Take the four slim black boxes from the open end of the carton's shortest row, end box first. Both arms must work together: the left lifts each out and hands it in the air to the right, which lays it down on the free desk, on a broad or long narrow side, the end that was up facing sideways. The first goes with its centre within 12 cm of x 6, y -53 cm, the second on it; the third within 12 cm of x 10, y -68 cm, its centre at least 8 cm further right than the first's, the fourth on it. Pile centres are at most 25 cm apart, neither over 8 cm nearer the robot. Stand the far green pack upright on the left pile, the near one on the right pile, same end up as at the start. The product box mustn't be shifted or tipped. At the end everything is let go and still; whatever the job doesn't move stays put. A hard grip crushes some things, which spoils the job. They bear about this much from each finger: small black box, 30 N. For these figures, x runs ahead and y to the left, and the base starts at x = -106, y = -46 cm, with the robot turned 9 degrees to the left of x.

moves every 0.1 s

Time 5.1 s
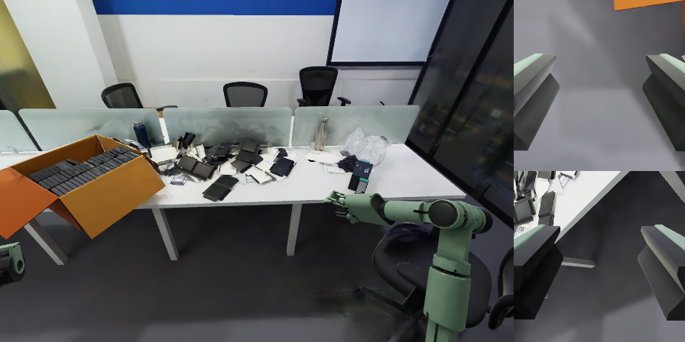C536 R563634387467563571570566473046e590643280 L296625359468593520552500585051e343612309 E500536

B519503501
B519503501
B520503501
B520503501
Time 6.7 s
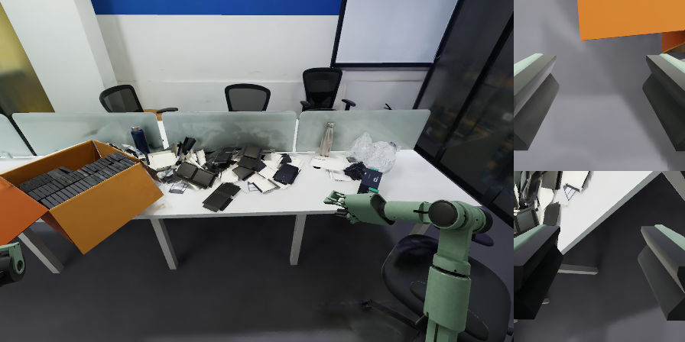C535 R562634388467563570570566474046e589642281 L295625359468593519552500585051e342612309 E500536

B519503501
B519503501
B520503501
B520504502
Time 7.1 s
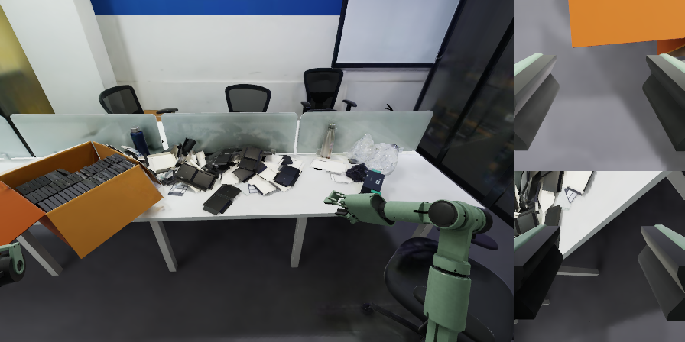C535 R562632388467563570570566474046e590641282 L295623360468593519552500585051e343610310 E500536

B520504502
B520504502
B519503501
B519503501
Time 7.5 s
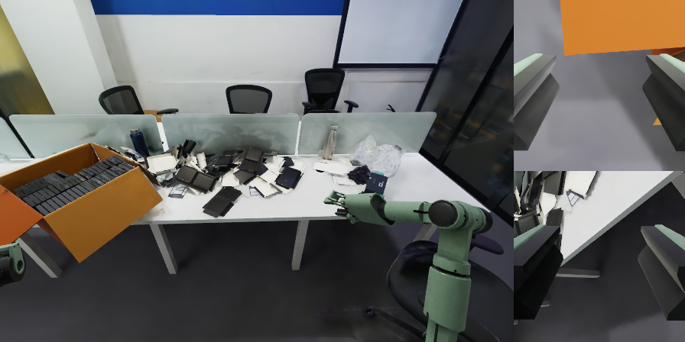C535 R562633387467563570570566474046e590642281 L295624358468593519552500585051e343611308 E500536

B519503501
B519503501
B520503502
B520503502
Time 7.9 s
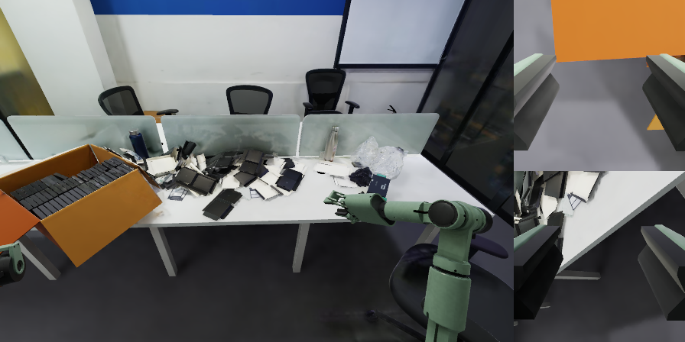C535 R565630387467563570570566474046e593638281 L298620357468593519552500585051e346608308 E500536

B520503501
B520503501
B519504501
B519504502
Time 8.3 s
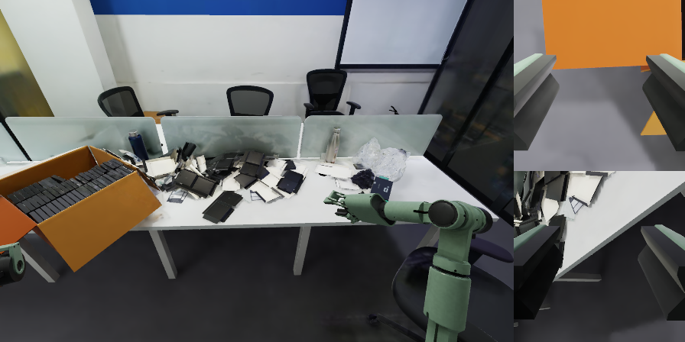C535 R563634387466563570570566474046e591642281 L296625356467593519552500586051e344612307 E500536

B519504502
B519503502
B520503501
B520503501
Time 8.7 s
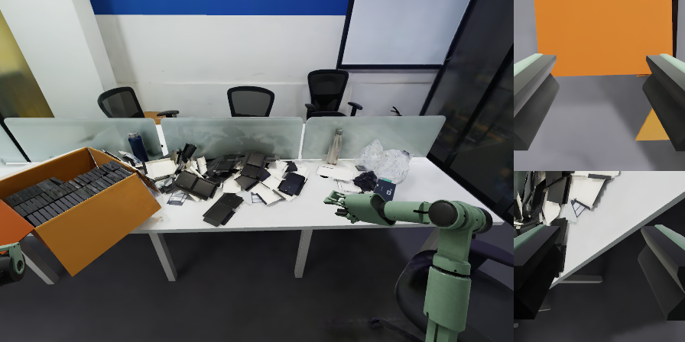C536 R563634389466563570570566475046e592643283 L296625357467593519551500586051e345612308 E500536

B520503501
B520503501
B519503501
B519503502
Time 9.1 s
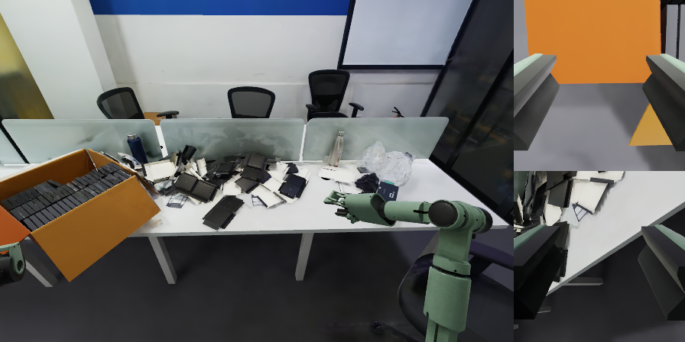C535 R561630384467563571570566473046e588639278 L293621357468593520553500585051e341608307 E500536

B519503502
B519503502
B520503501
B520504501
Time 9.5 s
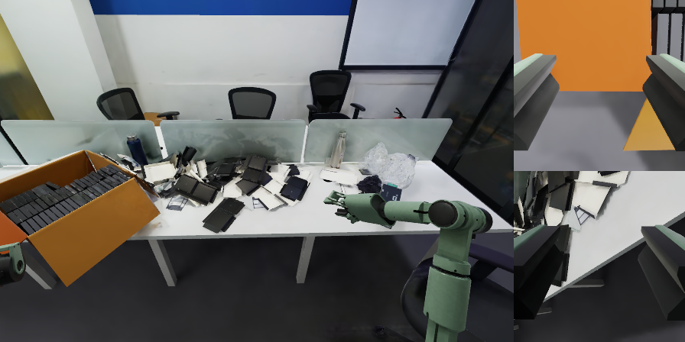C536 R565635389467563570570566474046e594644283 L298626359468593519552500586051e346613310 E500536

B520504501
B520504501
B519503501
B519503502
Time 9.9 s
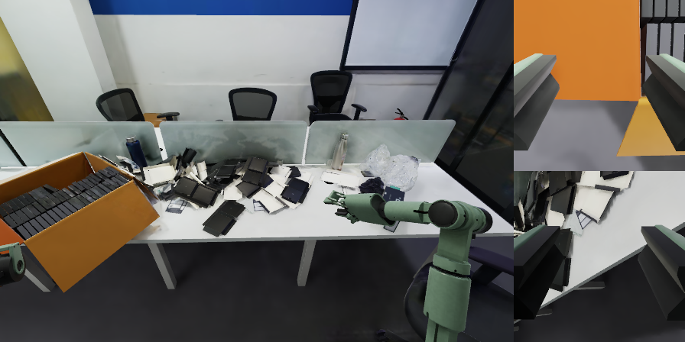C536 R564632387467563571570566473046e591640280 L297622359468593520553500585051e345610309 E500536

B519503502
B519503501
B520503501
B520503501
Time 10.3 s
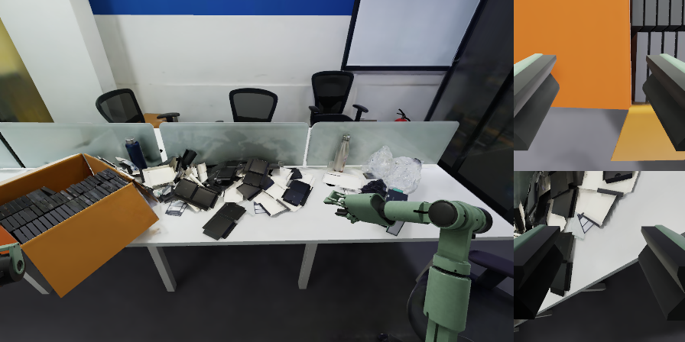C535 R561635389467563571570566473046e588643282 L293626361468593520553500585051e341613311 E500536

B520503501
B520503502
B519503502
B519504502
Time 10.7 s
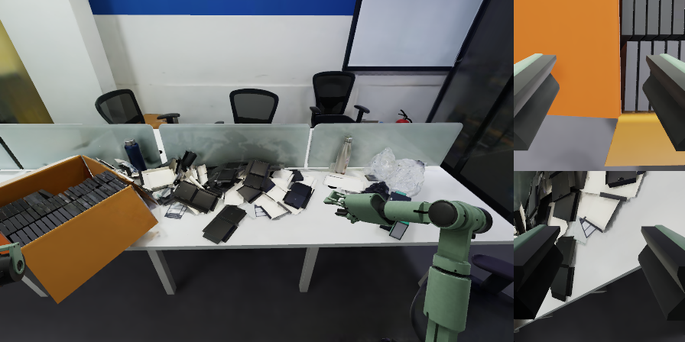C535 R562633387467563571570566473046e589641281 L294623359468593520553500585051e342611309 E500536

B519504502
B520504501
B520503501
B520503501
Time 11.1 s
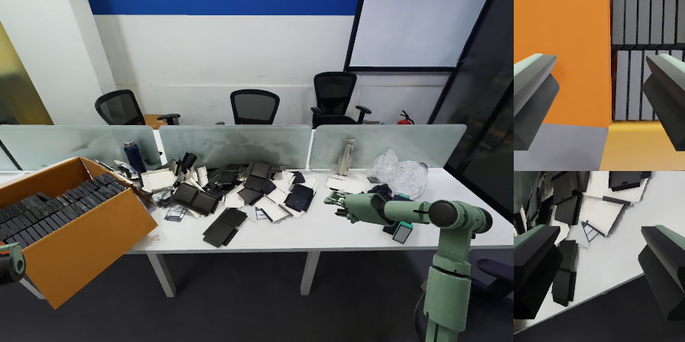C535 R561632388466563570570566474046e590640282 L295623357467593519551500586051e343610308 E500536

B520503501
B519503501
B519503501
B519503502
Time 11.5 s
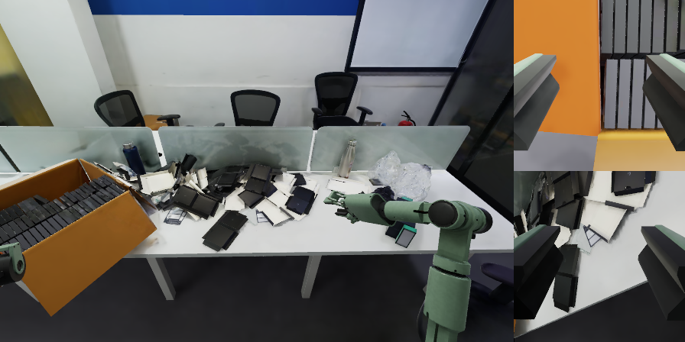C535 R563637388467563571570566473046e591645281 L296628360468593520553500585051e344615310 E500536

B519503502
B520503502
B520503501
B520503501
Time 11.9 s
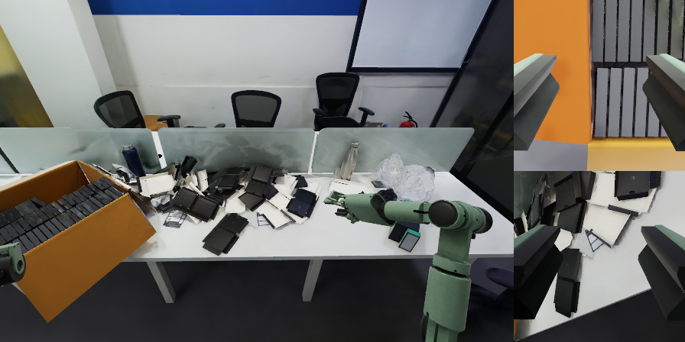C536 R560637383468563571570566473046e586645277 L292627357468593520553500585051e340615307 E500536

B520504501
B519504501
B519504501
B519503502
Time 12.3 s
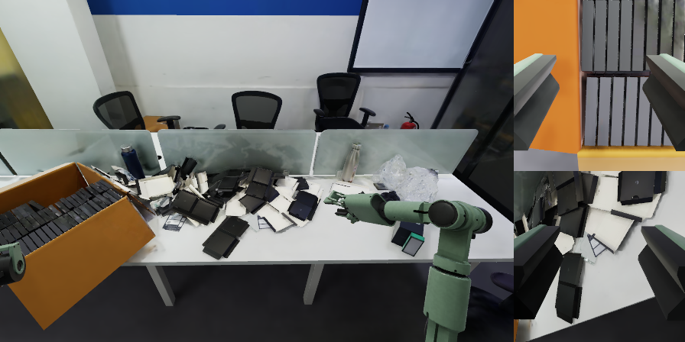C535 R564631387467563571570566473046e591640281 L297622360468593520553500585051e345609310 E500536

B519503502
B520503502
B520503501
B520503501
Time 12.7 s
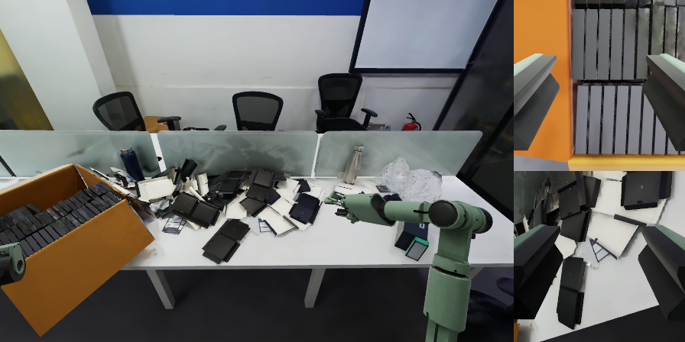C535 R565635389467563571570566473046e592643282 L297625360468593520552500585051e345613310 E500536

B520503501
B519503501
B519503502
B519503502
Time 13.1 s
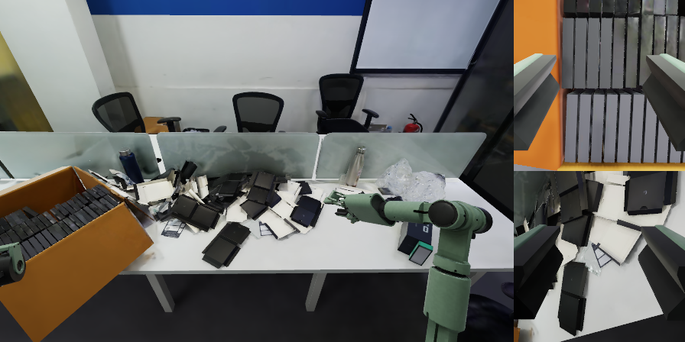C535 R562633387467563571570566473046e589642281 L295624359468593520553500585051e342611309 E500536

B520504502
B520504501
B520504501
B520503501
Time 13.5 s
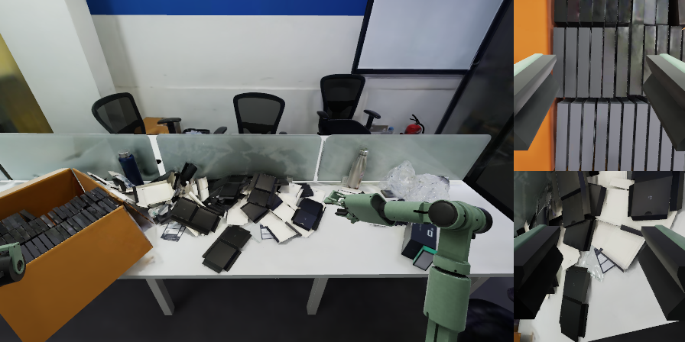C535 R564633388467563571570566473046e591641282 L296624360468593520552500585051e344611310 E500536

B519503501
B519503502
B519503502
B520503502
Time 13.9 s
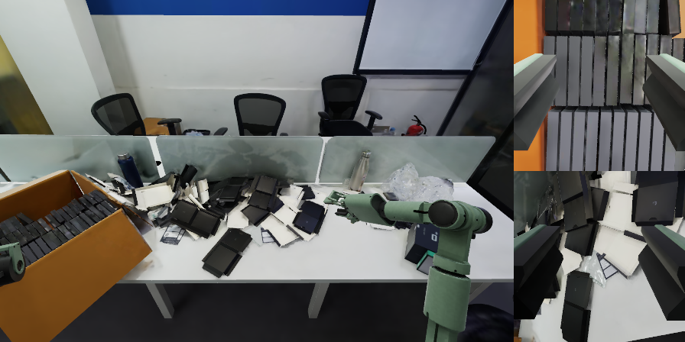C536 R562633388467563570570566474046e590641281 L295623359468593519552500585051e343611309 E500536

B520503501
B520503501
B520503501
B519503501
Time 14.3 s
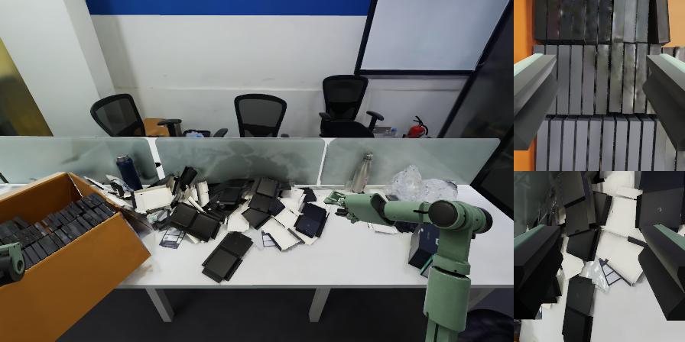C535 R561632385468563571570566473046e588641279 L294623360468593520554500584051e341610310 E500536

B519503501
B519503502
B519504502
B520504502
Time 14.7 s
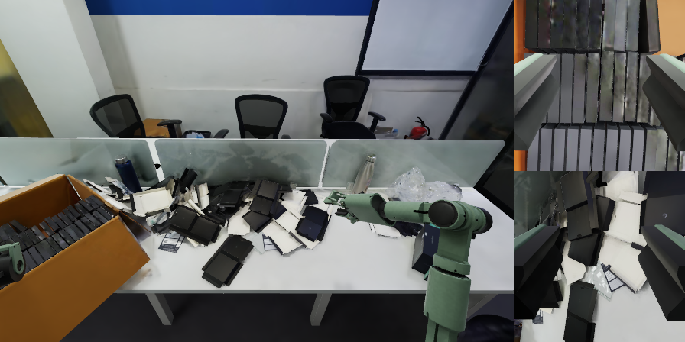C535 R561634384467563571570566473046e589643277 L294625355468593520552500585051e342612306 E500536

B520504501
B520503501
B520503501
B520503501
